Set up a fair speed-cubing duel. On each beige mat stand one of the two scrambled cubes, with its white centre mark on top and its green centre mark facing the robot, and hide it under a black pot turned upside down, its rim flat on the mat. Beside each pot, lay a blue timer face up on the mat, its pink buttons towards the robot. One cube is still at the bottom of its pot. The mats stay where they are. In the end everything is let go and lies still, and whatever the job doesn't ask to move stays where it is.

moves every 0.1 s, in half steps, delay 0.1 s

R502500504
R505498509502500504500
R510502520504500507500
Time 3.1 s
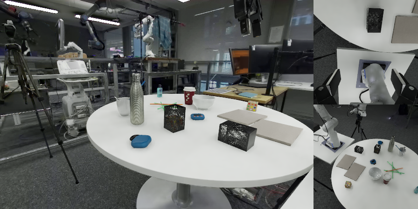C515 R567483366521597489575492566087e647405300

R517506532506500511500
R525526544508500516500
R533546551512500519500
R538566548512500519500
R540578542513500516500
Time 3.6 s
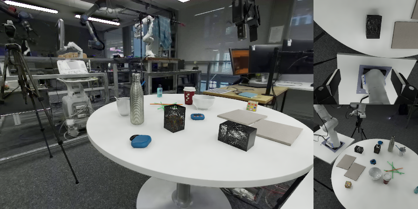C515 R569488373513599491577496564087e649405300

R535586534512500514500
R533590528511498512500
R528590524510498511500
R527590522508498512500
R524592519507498510500
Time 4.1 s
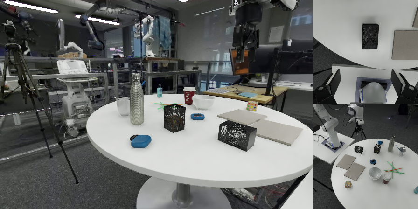C515 R573504378506600496577498563087e650405299

R521592519506498508500
R515596517504498507500
R513598516504498507500
R511598517503498505500
R510598515503500505500
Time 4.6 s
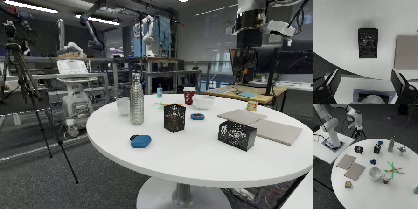C515 R575521381503600499577499563087e647404303

R509596513
R508592512
R507580510
R505570509
R505556509
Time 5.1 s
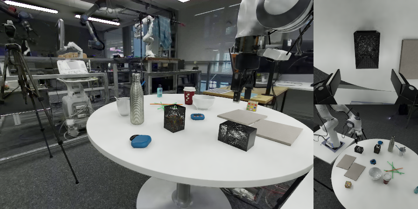C515 R576537382502600499578499562087e640403311

R505544509
R505538509502496504500
R505534509
R505534506
R507532505
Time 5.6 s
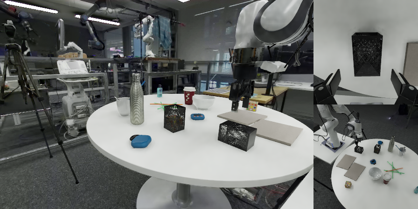C515 R575544382501600499578500563087e636403317

R507526505
R505522506
R505520506
R505520506
R505516506
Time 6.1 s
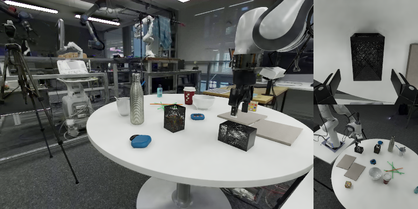C515 R575549382500600499578500563087e633404320

R507516505
R507516505
R507512505
R507508505
R507504505
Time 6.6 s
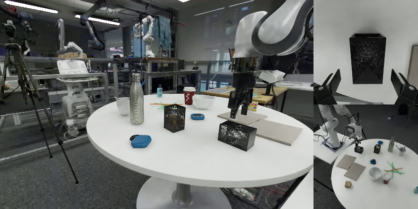C515 R575551382500600499578500563087e632404322

R507502505
R507502505
R505500502
hold
hold
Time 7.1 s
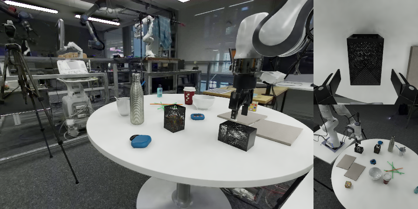C515 R576551383500600499577500564087e631404323

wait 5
R500502500
R500506500
R500518500
R500530500
R500538500
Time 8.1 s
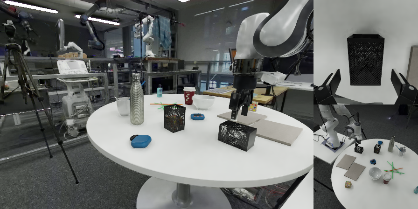C515 R576552383499600500577500564087e631404324

R500544500
R498544501
R496544502
R496542502
R496540502
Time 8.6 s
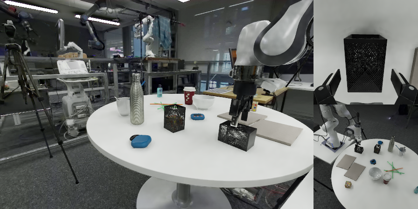C515 R577558383499600500576500565087e628405328

R496532502
R495530503
R495528503
R493528504
R494524505
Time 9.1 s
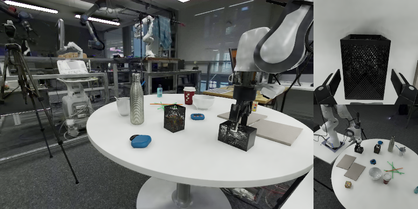C515 R577562382499600500576500565087e625406332

R494524505
R494524505
R494520505
R494516505
R493512508
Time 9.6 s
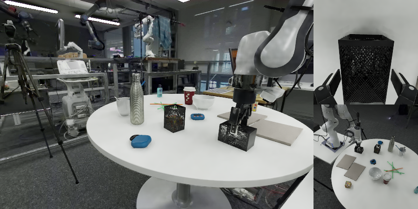C515 R577564382499600500576500565087e623407334

R493510508
R493508508
R497508506
R500504504
hold
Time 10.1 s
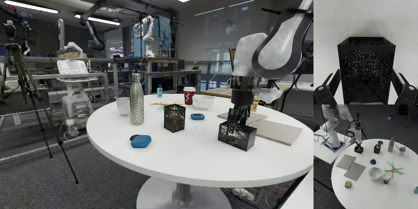C515 R576566383500600500577500564087e622408336

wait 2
R501498497
R501498497
R501498497
R501498497
R501498497
R501498497
R501498497
R501496497500500500460
R501496497500500500460
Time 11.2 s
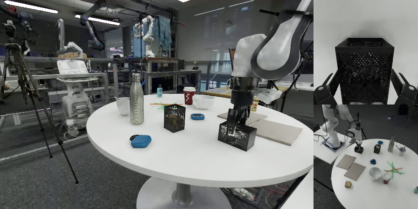C515 R576566383500600500577500564085e622408337

R501496497500500500460
R501496497500500500460
R501494497500502500460
R503490496500502500460
R504476498500502500460
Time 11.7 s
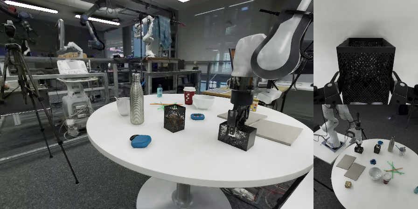C515 R576566383500600500577500564072e622408336

R504462498
R503446501500504500490
R502432504500508500490
R501432515500520500490
R502436526498532501490
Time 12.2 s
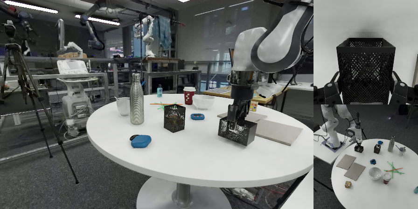C515 R576560384500600500578499563072e625406332

R501452540498544501490
R497466551498552501490
R496480558498556501490
R495490561496556502490
R495500564496556500490
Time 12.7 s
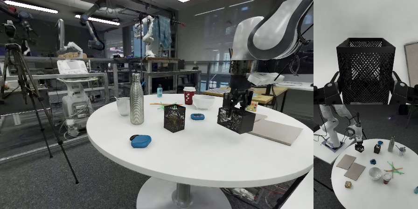C515 R576552392499600502593500537072e629405328

R494508566496556500490
R492518567495556498490
R492524567495554498490
R494528562495548498490
R494532557495542498490
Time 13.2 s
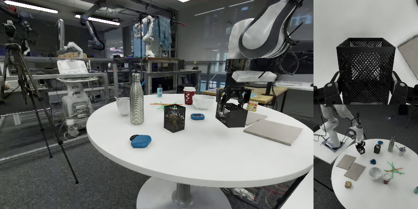C515 R576552402499600502600501504072e627406333

R495534547495534498490
R493536539496528497490
R494538532497522499490
R494540528497516499490
R494542523500512500490
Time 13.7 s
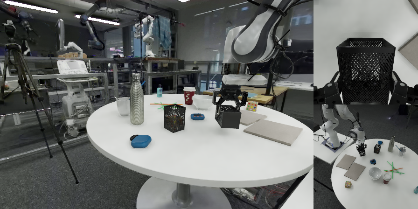C515 R576556407500600500599500487072e624409340

R493542522500508500490
R494536519
R493532517
R493530517
R493530517
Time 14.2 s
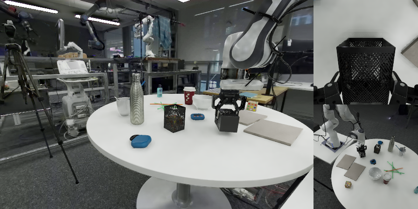C515 R576560408500600500599500484072e621411344

R495528516
R494528514
R494526514
R494522514
R494518514
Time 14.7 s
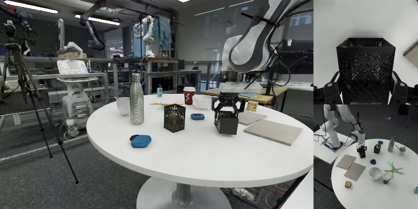C515 R576563408500600500599500484072e620412346

R496516513
R496514513
R497512511
R497510508
R498506505
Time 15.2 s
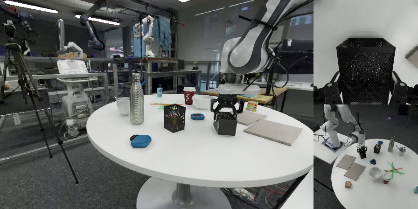C515 R575565410500600500599500483072e619413347

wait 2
R499496498
R500496496
R500496496
R500496496
R500496496
R501496497
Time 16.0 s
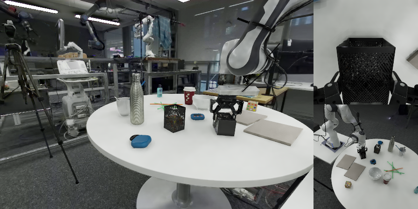C515 R575565410500600500599500483072e619413349

R501496497
R503496496
R503496496500502500516
R503496496500502500516
R503492496500500500516
R503488496500500500511
